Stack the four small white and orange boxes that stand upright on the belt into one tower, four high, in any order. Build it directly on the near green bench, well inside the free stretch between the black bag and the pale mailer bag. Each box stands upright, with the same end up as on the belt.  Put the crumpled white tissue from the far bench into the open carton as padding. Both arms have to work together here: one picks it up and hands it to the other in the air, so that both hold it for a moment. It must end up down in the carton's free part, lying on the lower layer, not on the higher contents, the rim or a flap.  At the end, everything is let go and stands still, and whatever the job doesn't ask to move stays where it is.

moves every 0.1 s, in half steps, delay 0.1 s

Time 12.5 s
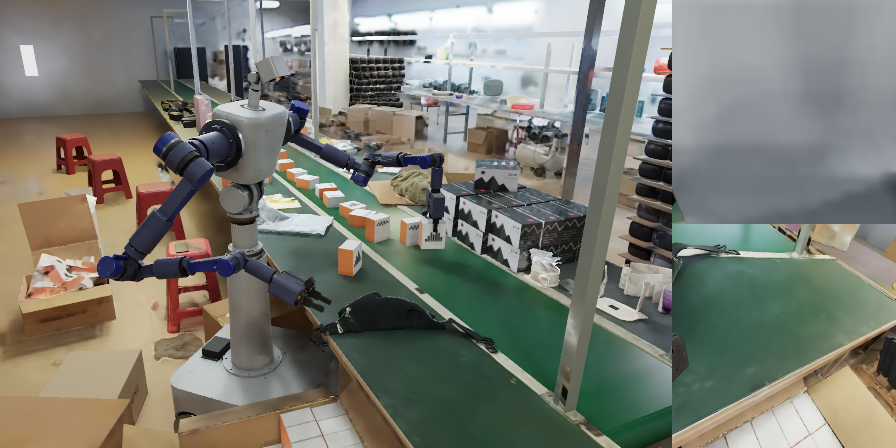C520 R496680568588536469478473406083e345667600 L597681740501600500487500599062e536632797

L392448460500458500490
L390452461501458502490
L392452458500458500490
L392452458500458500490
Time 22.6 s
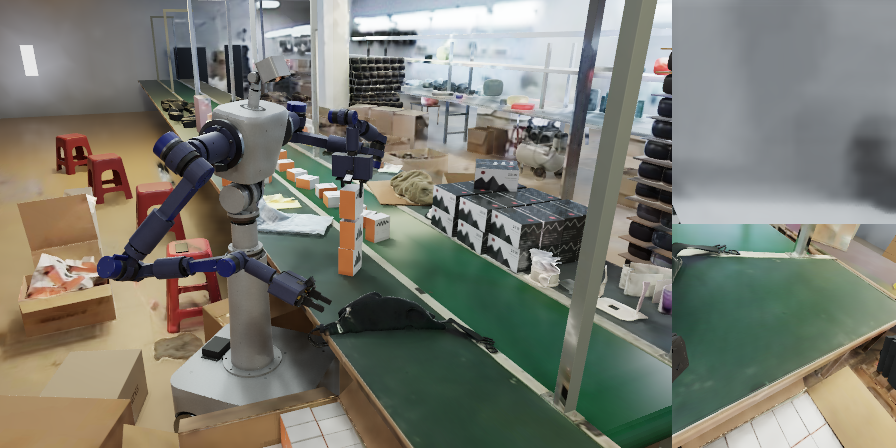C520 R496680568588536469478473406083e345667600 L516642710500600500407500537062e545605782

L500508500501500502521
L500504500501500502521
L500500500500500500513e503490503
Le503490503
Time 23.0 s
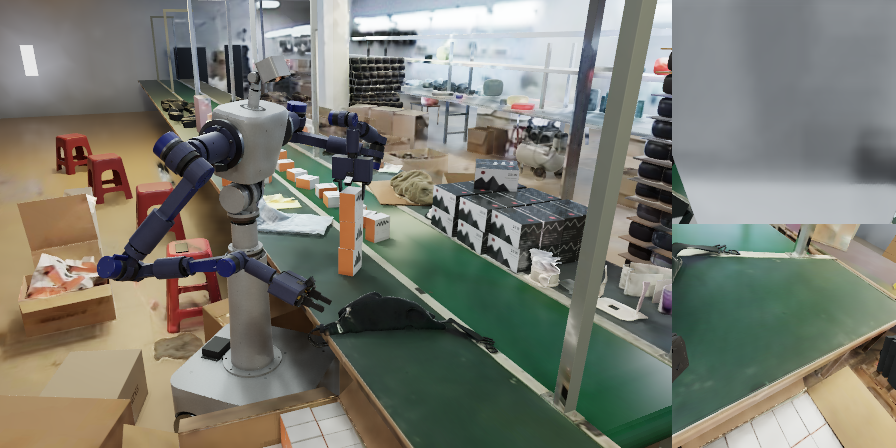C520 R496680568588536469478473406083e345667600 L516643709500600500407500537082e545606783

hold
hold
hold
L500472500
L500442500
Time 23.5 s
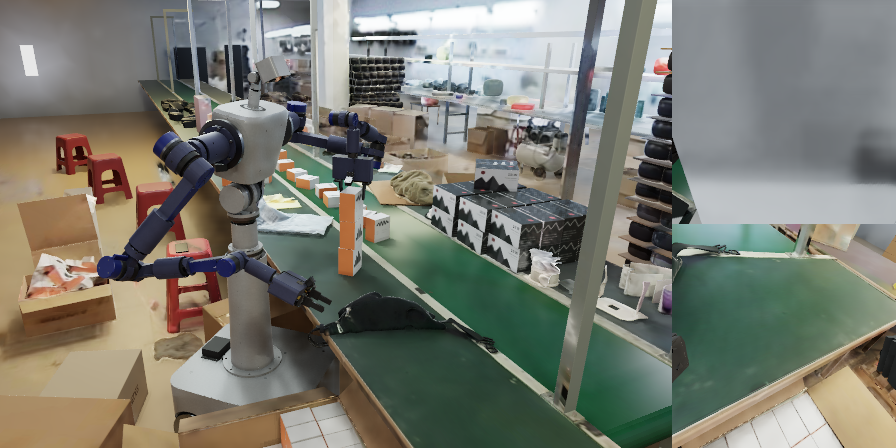C520 R496680568588536469478473406083e345667600 L516642709500600500407500537082e545604783

L503414508500504500500
L505396515500506500500
L520426555499510498500
L533460592499514498500e518468591
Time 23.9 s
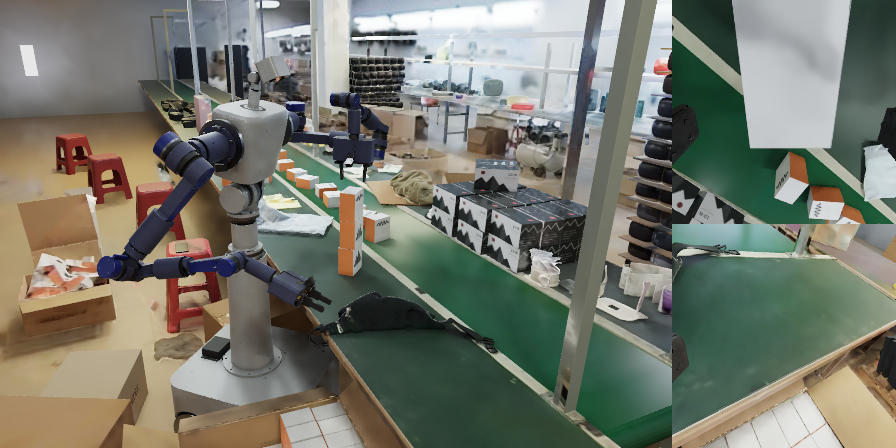C520 R496680568588536469478473406083e345667600 L518623715500600500409500541082e547595786

L538502607500514500500e513494621
L541528609500514500500
L539550603500512500500
L535562598500512500500
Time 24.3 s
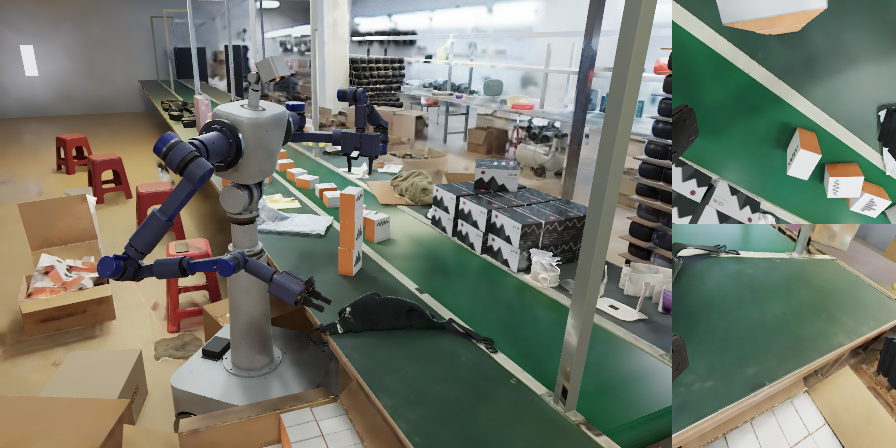C520 R496680568588536469478473406083e345667600 L526627738500600500415500552082e547597809

L532572595501512502500e469542628
L530580589501512502500e460538627
L530582589500512500500
L528582590500512500500
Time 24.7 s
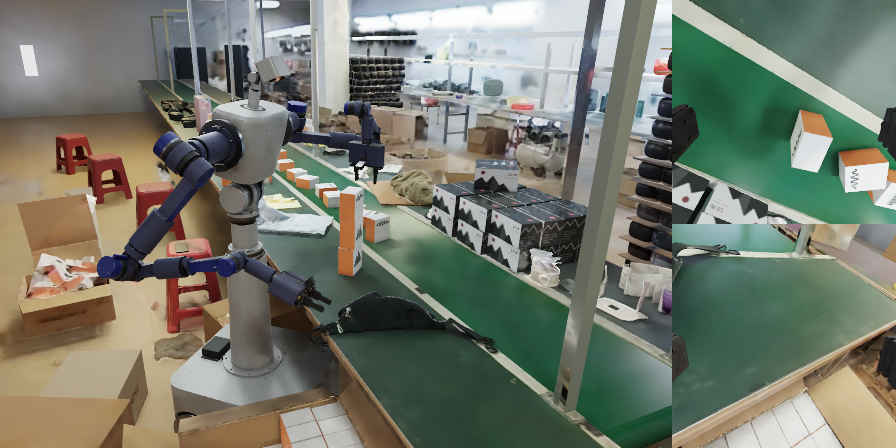C520 R496680568588536469478473406083e345667600 L533643757500600500421500562082e539607834

L527582588502512499500
L528582590503512501500
L530580591501512502500
L529580594500512500500
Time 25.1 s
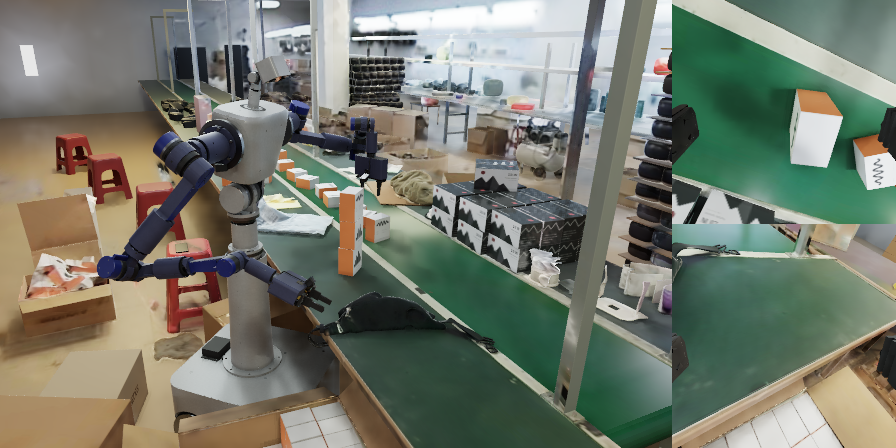C520 R496680568588536469478473406083e345667600 L538658773500600500428500570082e527613854

L527570586500512500500
L523562583503510501500e433500562
L518546562501506502500e451500541
L512532547500504500500
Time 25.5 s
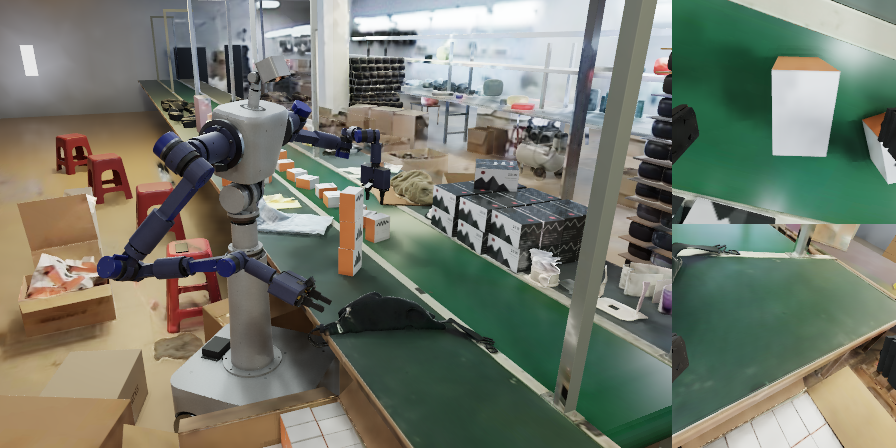C520 R496680568588536469478473406083e345667600 L544674792500600500435500576082e512613870

L507514525
L500504506
hold
hold
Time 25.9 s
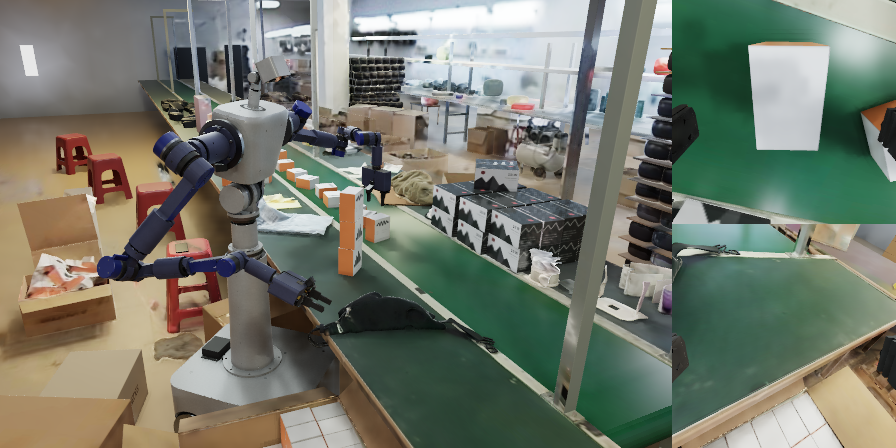C520 R496680568588536469478473406083e345667600 L545675795500600500436500577082e508613873

L509524507
L518548515
L517564517
L514574516501502502500
L507572508
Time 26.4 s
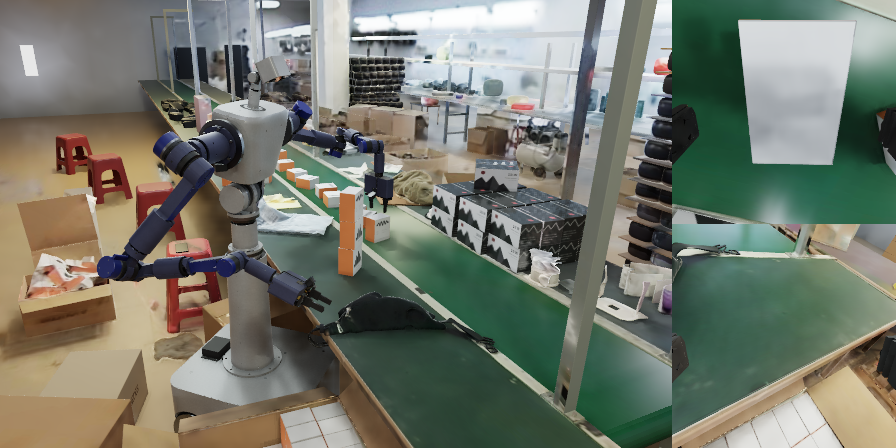C520 R496680568588536469478473406083e345667600 L549688798500600500437500578082e506614874

L501566502
L498552501
L498538501
L500520500500500500463
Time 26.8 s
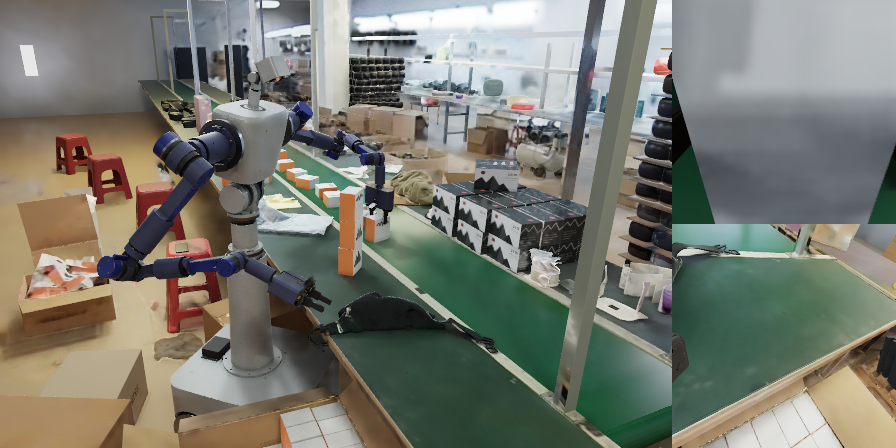C520 R496680568588536469478473406083e345667600 L549699799500600500437500577082e505617873

L498508501500500500463e495512498
L499502498500500500476e495510498
L499502498500500500484
L500500500500500500484
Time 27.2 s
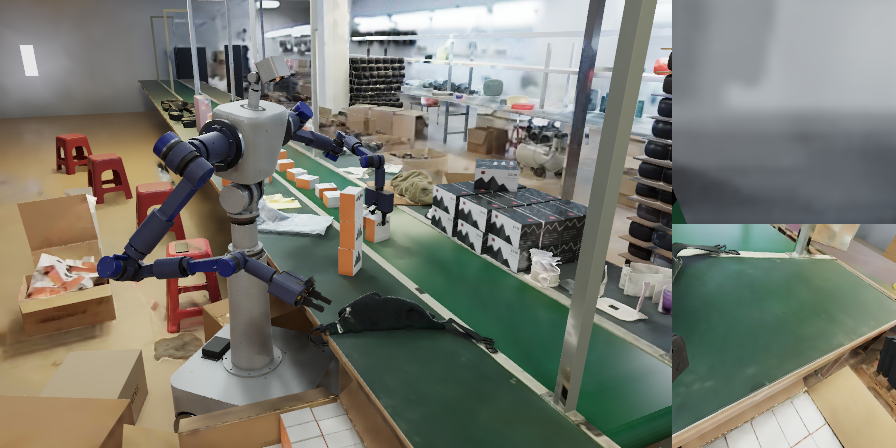C520 R496680568588536469478473406083e345667600 L549700799500600500437500578062e505618873

L500500500500500500484
L499476498
L499450498
L496422489500498500490
L493402479500494500490
